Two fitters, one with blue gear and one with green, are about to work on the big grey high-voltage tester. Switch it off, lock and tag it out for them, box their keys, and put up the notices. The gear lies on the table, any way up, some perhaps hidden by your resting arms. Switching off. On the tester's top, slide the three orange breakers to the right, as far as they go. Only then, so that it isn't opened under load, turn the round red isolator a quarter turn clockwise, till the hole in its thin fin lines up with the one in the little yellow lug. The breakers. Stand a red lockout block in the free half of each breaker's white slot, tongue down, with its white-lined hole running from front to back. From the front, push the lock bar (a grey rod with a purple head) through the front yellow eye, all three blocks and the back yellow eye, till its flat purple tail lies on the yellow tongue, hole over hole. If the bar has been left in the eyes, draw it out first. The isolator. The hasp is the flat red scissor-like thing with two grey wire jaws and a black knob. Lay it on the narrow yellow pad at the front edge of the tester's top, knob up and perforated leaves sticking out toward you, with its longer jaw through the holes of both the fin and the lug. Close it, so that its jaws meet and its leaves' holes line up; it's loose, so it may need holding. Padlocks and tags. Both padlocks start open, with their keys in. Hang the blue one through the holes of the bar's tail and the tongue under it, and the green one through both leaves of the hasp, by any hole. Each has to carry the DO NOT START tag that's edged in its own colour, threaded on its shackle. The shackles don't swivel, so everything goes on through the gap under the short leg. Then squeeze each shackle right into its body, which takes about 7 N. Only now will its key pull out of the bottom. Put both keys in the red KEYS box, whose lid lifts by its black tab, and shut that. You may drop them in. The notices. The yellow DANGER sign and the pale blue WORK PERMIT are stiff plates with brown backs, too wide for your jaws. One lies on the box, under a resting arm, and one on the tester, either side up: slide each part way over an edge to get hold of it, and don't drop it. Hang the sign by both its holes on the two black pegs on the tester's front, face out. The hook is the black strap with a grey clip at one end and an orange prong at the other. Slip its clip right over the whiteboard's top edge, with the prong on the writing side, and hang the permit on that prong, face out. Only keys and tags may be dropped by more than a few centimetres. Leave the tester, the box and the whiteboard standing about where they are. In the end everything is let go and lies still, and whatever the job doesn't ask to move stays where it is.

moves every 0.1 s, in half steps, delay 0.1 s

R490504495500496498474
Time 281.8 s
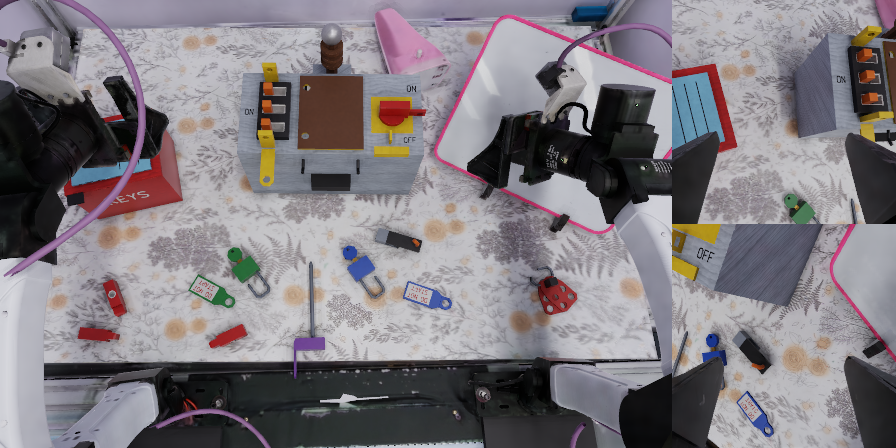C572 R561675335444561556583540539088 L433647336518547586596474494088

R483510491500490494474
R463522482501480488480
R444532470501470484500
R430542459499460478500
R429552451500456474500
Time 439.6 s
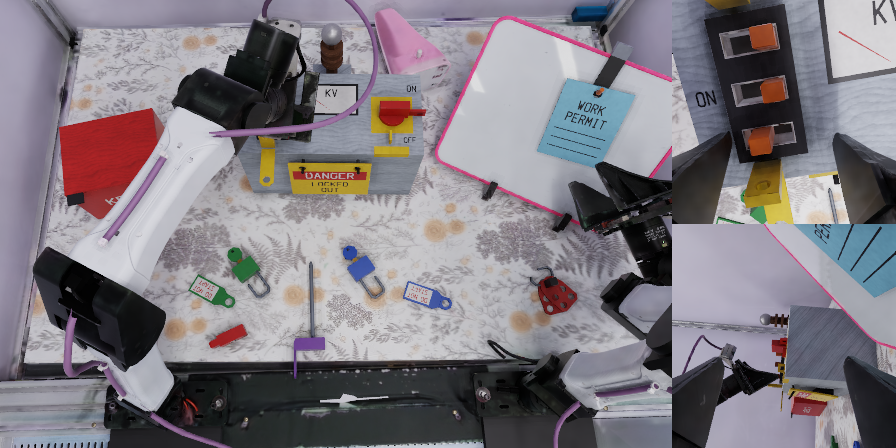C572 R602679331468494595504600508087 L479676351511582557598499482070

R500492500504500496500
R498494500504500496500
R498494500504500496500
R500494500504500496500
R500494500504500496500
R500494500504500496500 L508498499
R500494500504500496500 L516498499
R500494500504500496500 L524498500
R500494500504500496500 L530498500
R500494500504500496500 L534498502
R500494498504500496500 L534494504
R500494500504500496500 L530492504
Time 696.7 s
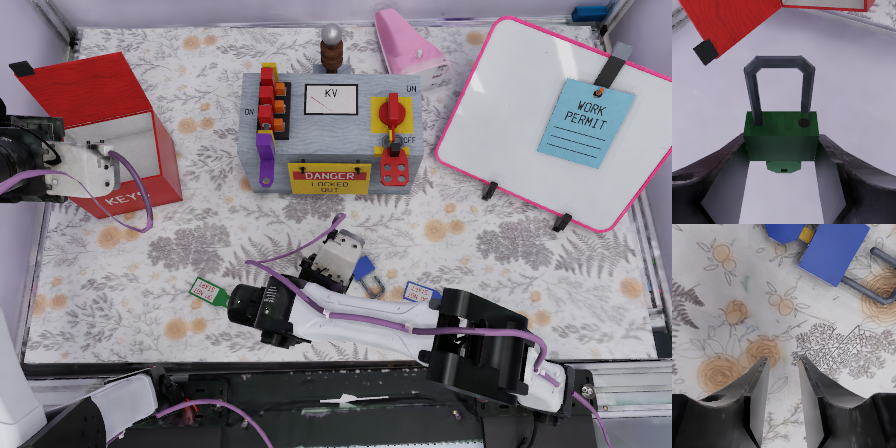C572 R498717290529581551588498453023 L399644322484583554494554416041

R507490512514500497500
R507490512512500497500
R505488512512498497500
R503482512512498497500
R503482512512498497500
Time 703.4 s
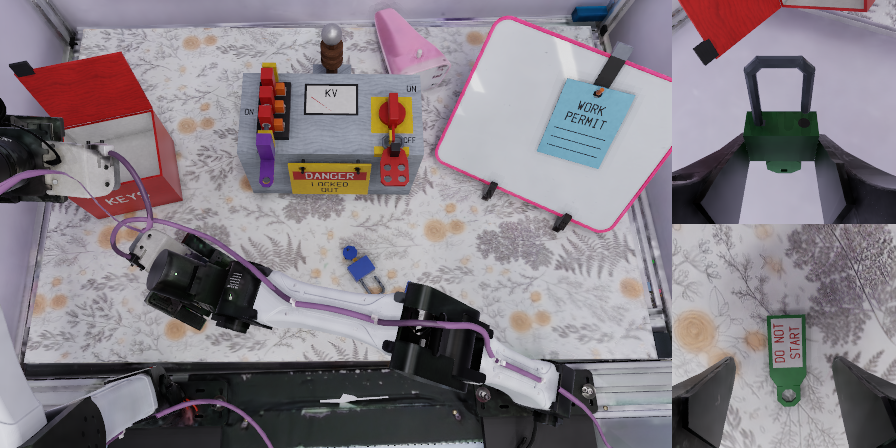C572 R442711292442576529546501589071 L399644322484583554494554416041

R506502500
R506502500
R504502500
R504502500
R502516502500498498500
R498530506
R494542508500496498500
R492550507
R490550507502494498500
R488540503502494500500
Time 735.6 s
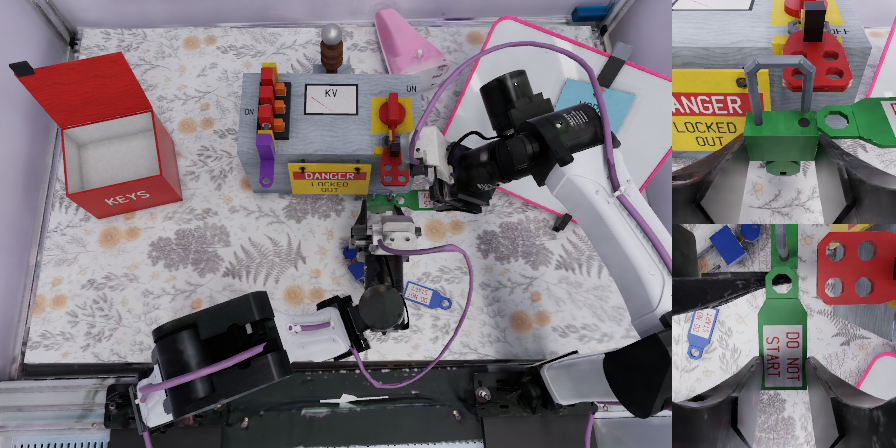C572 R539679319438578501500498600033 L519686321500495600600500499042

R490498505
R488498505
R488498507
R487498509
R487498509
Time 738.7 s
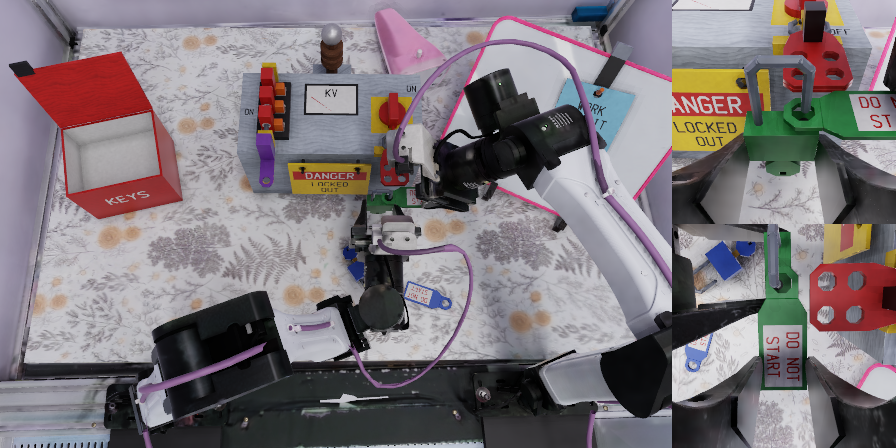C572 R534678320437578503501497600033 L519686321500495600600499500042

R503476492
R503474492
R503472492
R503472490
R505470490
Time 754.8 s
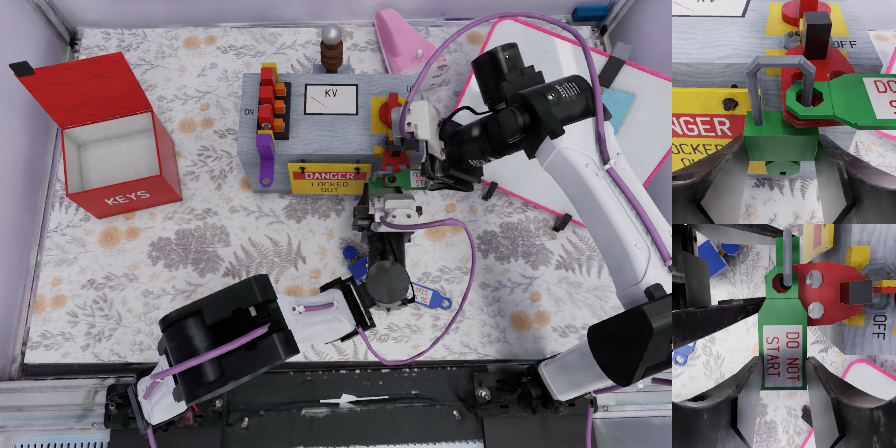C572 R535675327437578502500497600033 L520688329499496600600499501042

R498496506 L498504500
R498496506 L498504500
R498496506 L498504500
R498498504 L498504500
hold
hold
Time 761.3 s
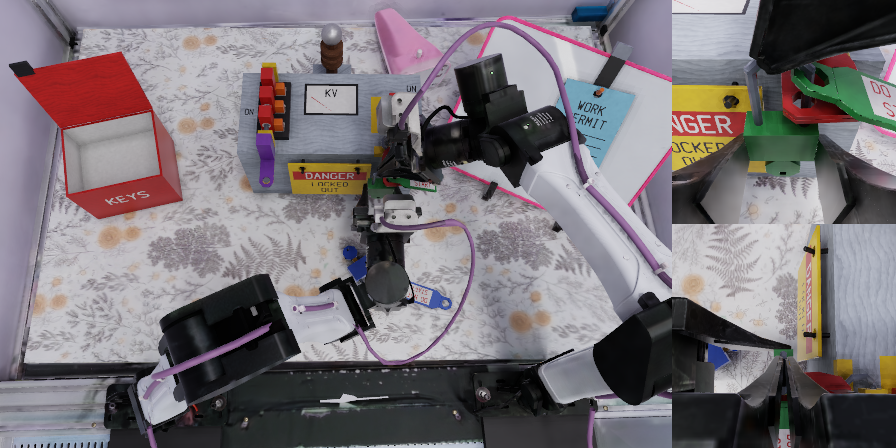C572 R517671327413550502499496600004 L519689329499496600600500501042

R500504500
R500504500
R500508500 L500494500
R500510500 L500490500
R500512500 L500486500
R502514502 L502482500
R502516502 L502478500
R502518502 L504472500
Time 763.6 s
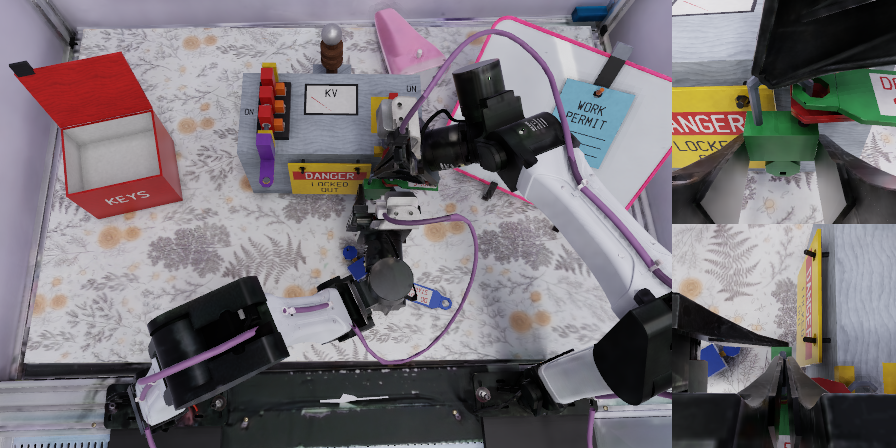C572 R516672327412547501498494600004 L517687329498499600600506502042

R508516501496502494497 L514476503507502486490
R506516498496502494497 L512482501505502488490
R506516498496502494497 L512482501505502488490
R506516498496502494497 L512482501505502488490
R506518498494502494497 L510484501505502488490
R506520498494502494497 L510486501505502490490
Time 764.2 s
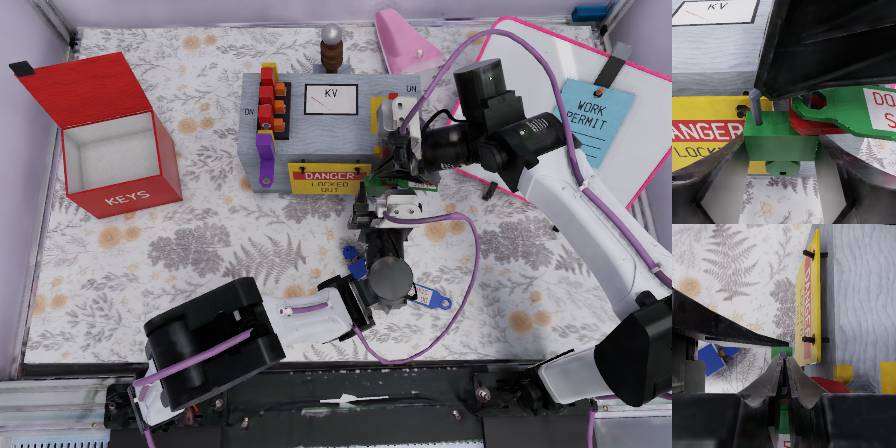C572 R516672327412547502498493600004 L518686329498498600600504502042

R506522498492502494497 L508490501503502492490
R506524498492502494497 L508492501502502494490
R506526498492502494497 L508494501502502494490
R504528498492500494497 L506496500
R504528498490500493497 L506498500
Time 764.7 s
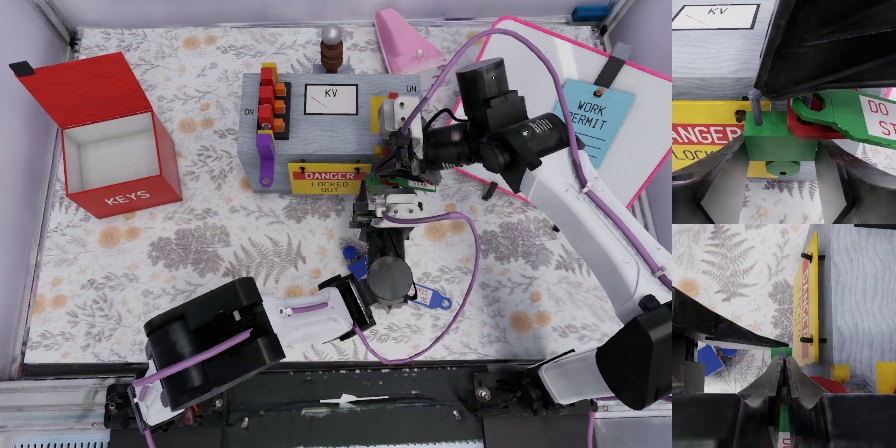C572 R516671327412547503499492600004 L518685329498498600600502502042

R504530498490502493497 L506498498
R504532498490502493497 L506500498
R504532498490502493497 L504500498
R504532498490502493497 L504500498
R504534498490502493497 L504502498
R504534498490502493497 L504502498
R504534498490502493497 L504502498
R504534498490502493497 L504502498
R504534498490502493497 L504502498
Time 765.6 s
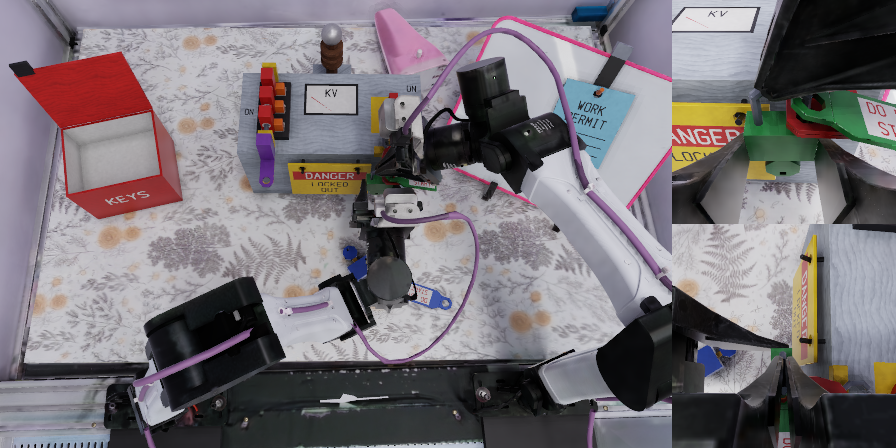C572 R516670327412547503498491600004 L518684329498497600600501502042

R504534498490502493497 L504502500
R504526498490502493497 L502506500
R504518498490502493497 L500510500500500500490
R504520498488502493497 L500510500
R504520498488502493497 L500510500
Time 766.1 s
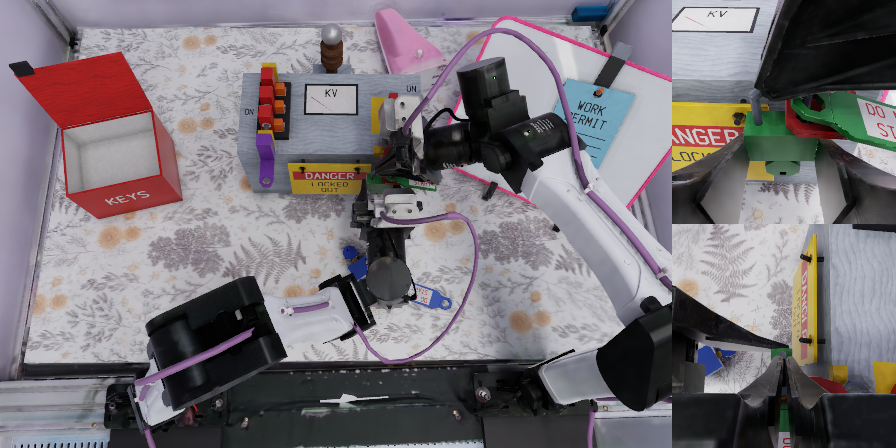C572 R516670327412547503498491600004 L519684329498496600600499502042

R504522498488502493497 L498512500498500504515
R504524496488502493497 L496516498498500506515
R504526498490502493497 L494520500495500510513
R498504496 L478552499488496523500
R498504496 L476552500488494523500
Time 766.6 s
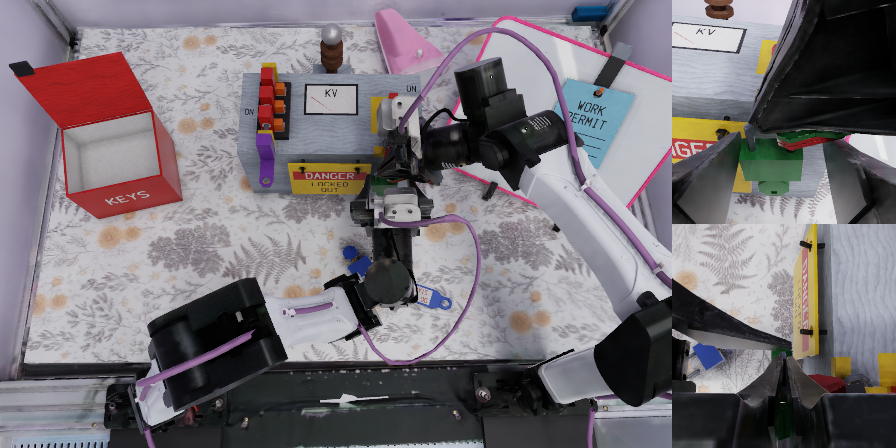C572 R517672328414550503500493600004 L522679329500492600600490500056

R498504496 L476552500488494523500
R498504496 L476552500488494523500
R498502496 L476556500486494523500
R498496496 L478556503485492519500
R498492498 L478556503483492515500
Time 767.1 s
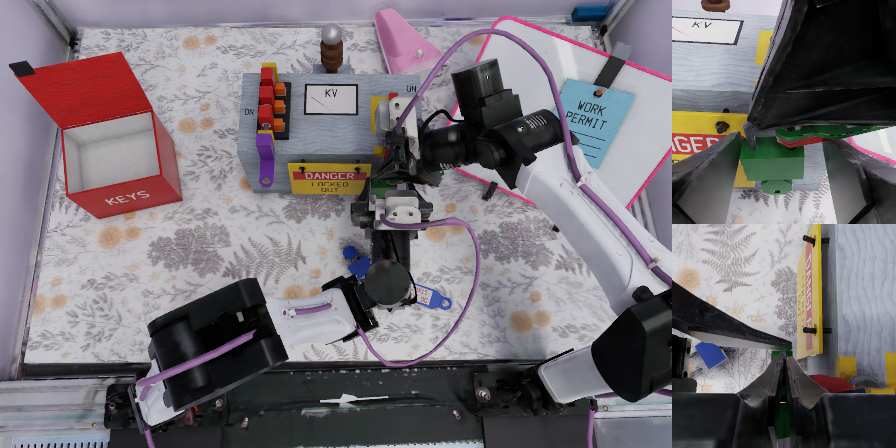C572 R517674327414551502500496600004 L522681329502493600600493498056

R498488498 L478556503481492515500
R498486502 L478558503481492517500
R496482504506498504496 L476558500479492517500
R496482504506498504496 L476550500483492517500
R496482504506498504496 L476548500483490519500
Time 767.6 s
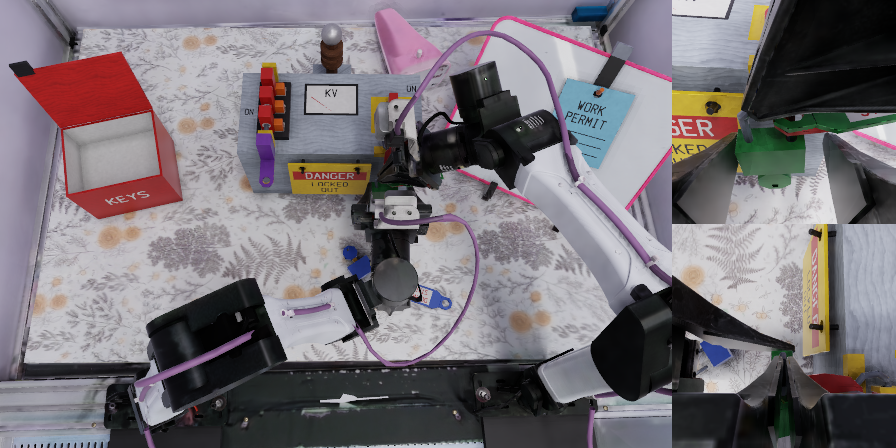C572 R518675327415552501500498600004 L523687328504500600600492496056

R496482504506498504496 L476546502485490519500
R496482504506498504496 L474544502485490519500
R496484504504498504496 L474542502485490517500
R496484504504498504496 L474540502485490517500
R496484504504498504496 L474534504487488517500
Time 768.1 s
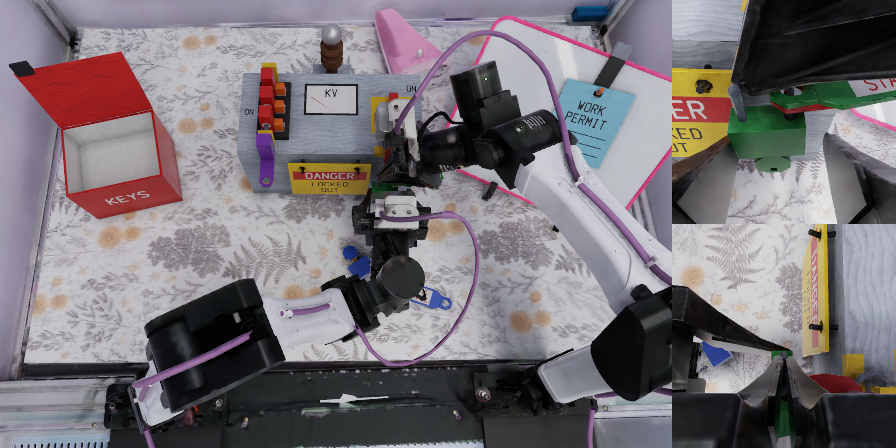C572 R518675327415552501500498600004 L523691328505506600600493495056

R498488502 L472526504489488515500
R498492502 L472518506493488516500
R500496500 L473512508495488514500
L471508508495486514500
L469508508495486514500
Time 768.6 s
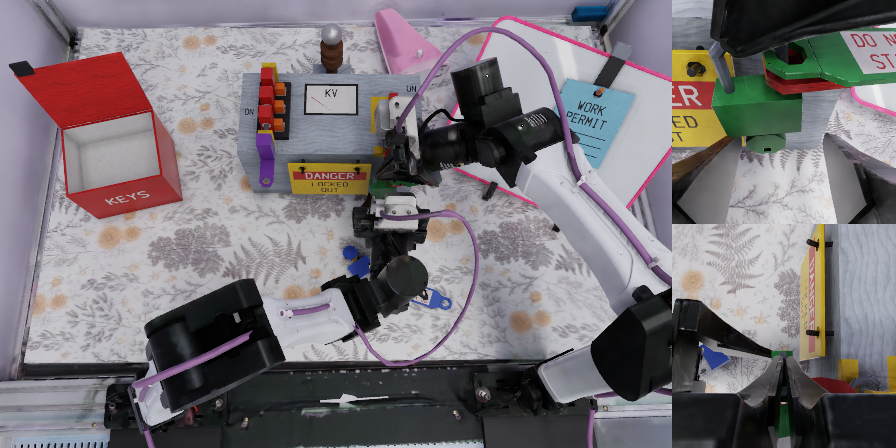C572 R517673327414551500498497600004 L524694327506509599600493494056

L473506508497488514500
L476504506497488512500
L480502503499490510500
L488502501500494506500
L494500500
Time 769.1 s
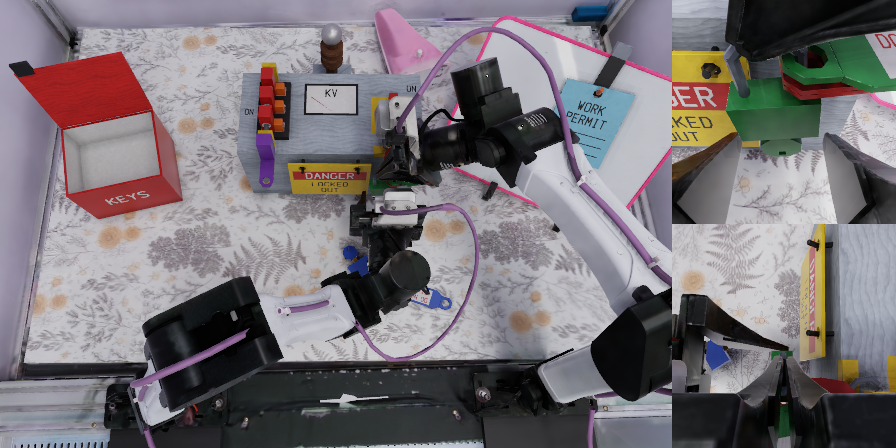C572 R517673327414551500498497600004 L520695328500511599600498500056

hold
hold
hold
hold
L502500500500502500460
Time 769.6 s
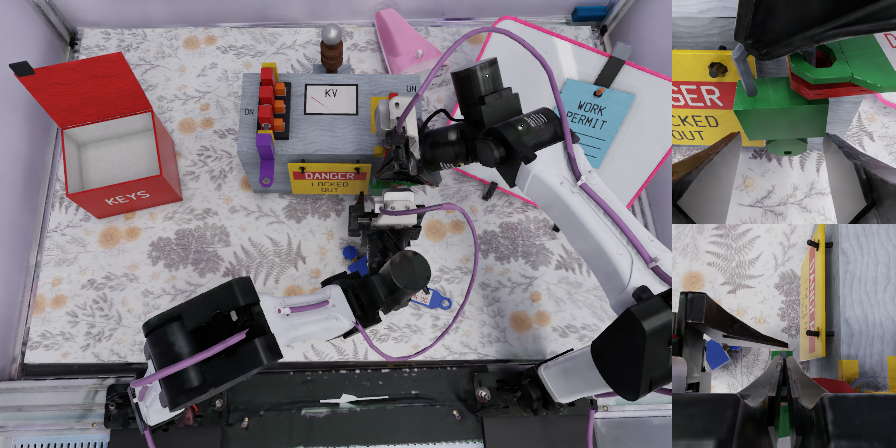C572 R517673327414551500498497600004 L520695328500511599600499501056

L502500500500502500460
L502500500500502500469
L500500500500500500490
L500500500500500500490
L500500500500500500490
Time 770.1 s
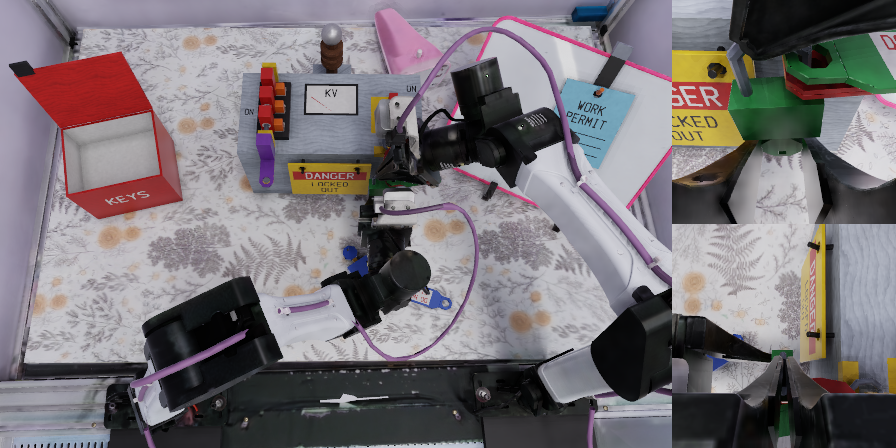C572 R517673327413550500498497600004 L520695328500511599600499500025

L500508498
L502516498
L502524498
L502532498
L502540498
L504550498
L504558496
L502562496498502506490
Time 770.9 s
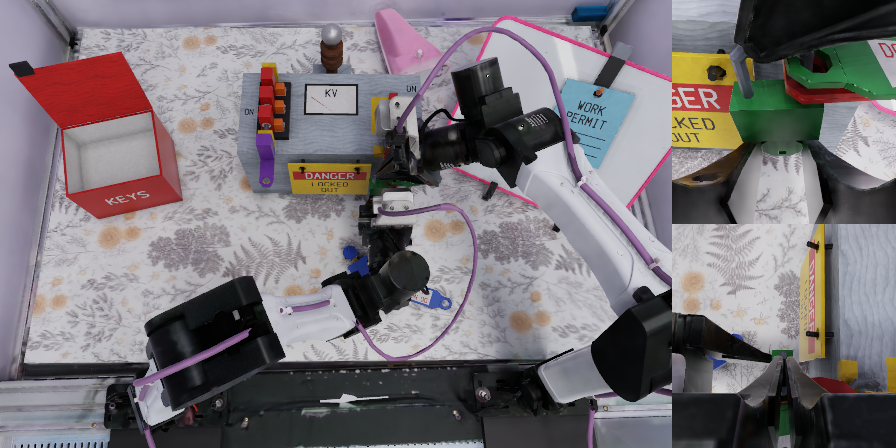C572 R517673327414550500498496600004 L521695329500509600600496501025

L500560496495502508490
L500560494495502508490
L500560494495502508490
L500560494495502508490
L500556494495502508490
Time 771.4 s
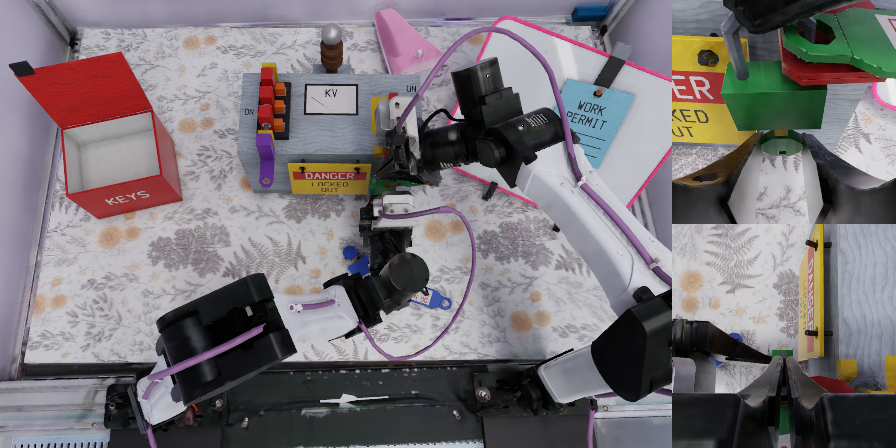C572 R517673327414551501498496600004 L521698329499509600600496501025

L498550494495502508490
L499544492496502506490
L499542492496502506490
L498542494496502506490
L498542494496502506490
L498540494496502506490
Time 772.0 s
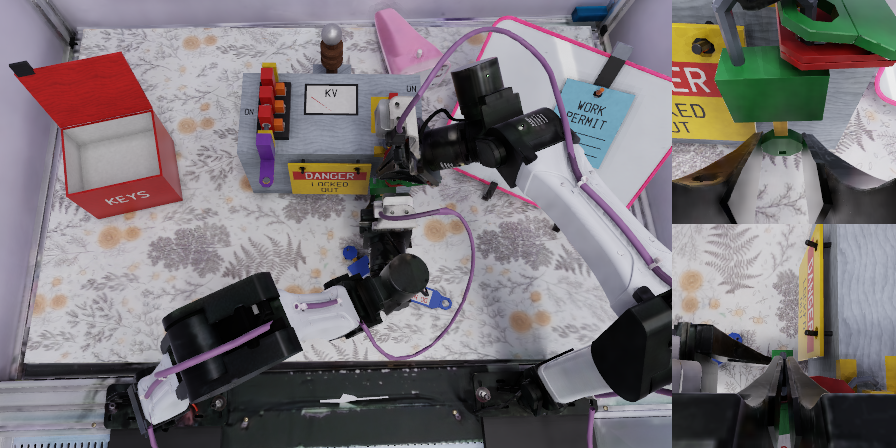C572 R517673327414551501498496600004 L521700329499509600600497501025

L498530494498502506490
L498516496
hold
hold
hold
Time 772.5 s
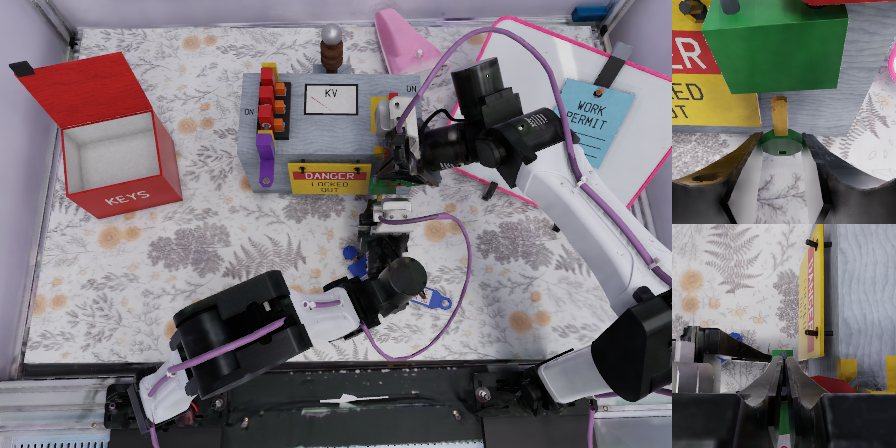C572 R517673327414551501498496600004 L520704329499510599600499501025

hold
hold
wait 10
R500500500500500500523
R500500500500500500523
R500500500500500500521
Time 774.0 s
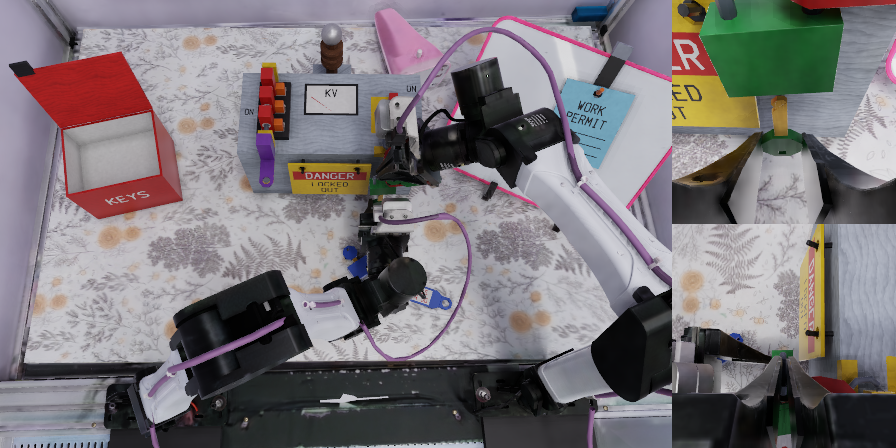C572 R517673327414550500498496600015 L520704329499510599600499501025

hold
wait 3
R506488500 L501500482
R514476501 L500500466
R522458501 L502500442
R528436504 L503494424
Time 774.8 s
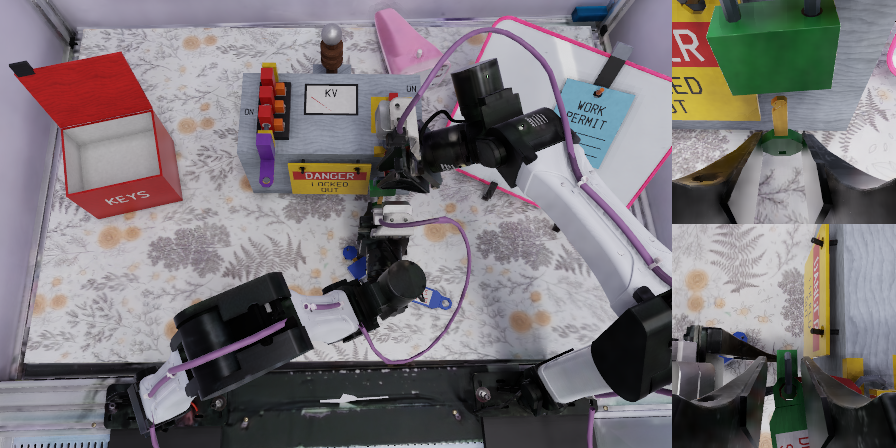C572 R518673326414551499498498600026 L520706326500511599600501499025

R526436504 L474470444502488502490
R522448499 L442446472504480506490
R516468493 L432436498506476504490
R510478495 L425426515506472506490
R504484498 L422428521505474512490
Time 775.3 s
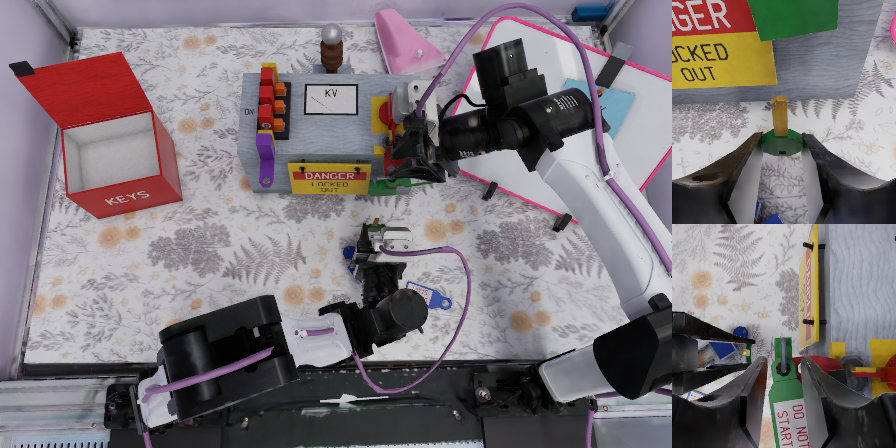C572 R522665327414551500499498600026 L516702318497511599600506502025

R502484500 L416428525503474518490
R500484504506500502500 L422416531503478514490
R500484504506500502500 L435408538501482510490
R500486506506500502500 L447410539501486508490
R500486506506500502500 L459408543502492506490
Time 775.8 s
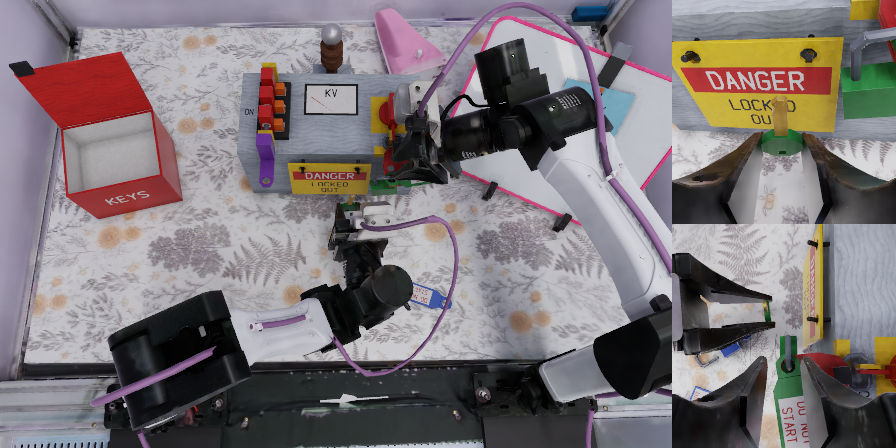C572 R522664326414551500499498600026 L503690324485509599598513513025

R500490504 L475404546
R500496502 L489404547502502498490
L491398550504504494490
L491396550504506494490
L487396551504508496490
